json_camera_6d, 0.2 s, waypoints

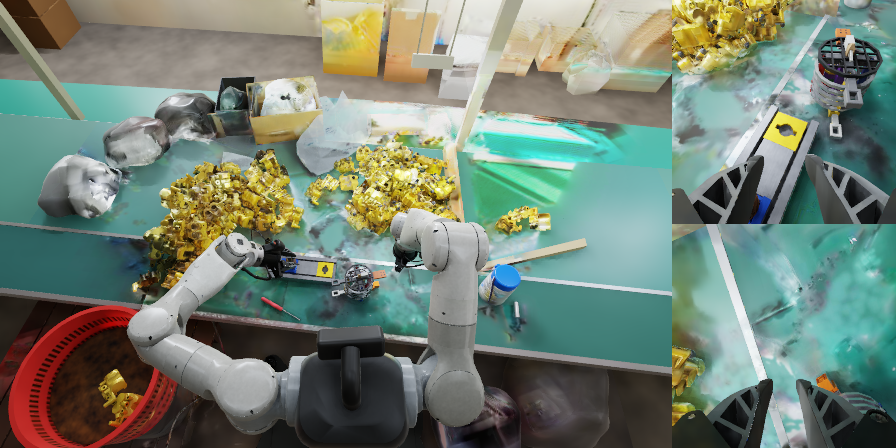R 227 126 1271, 7 46 88, -39 83 -40, 21. L -148 127 1268, 68 19 71, 32 80 -51, 32. Camera 1310, -1 -54 -84
{"right": {"position": [0.227, 0.126, 1.271], "rotation": [0.916, 0.318, -0.243, -0.394, 0.829, -0.398], "gripper": 0.021}, "left": {"position": [-0.148, 0.127, 1.268], "rotation": [0.663, -0.574, -0.481, 0.317, 0.797, -0.513], "gripper": 0.032}}

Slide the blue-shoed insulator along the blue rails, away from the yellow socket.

{"right": {"position": [0.283, 0.116, 1.278], "rotation": [0.743, 0.568, -0.353, -0.660, 0.708, -0.251], "gripper": 0.021}, "left": {"position": [-0.193, 0.125, 1.310], "rotation": [0.655, -0.602, -0.456, 0.368, 0.782, -0.503], "gripper": 0.033}}
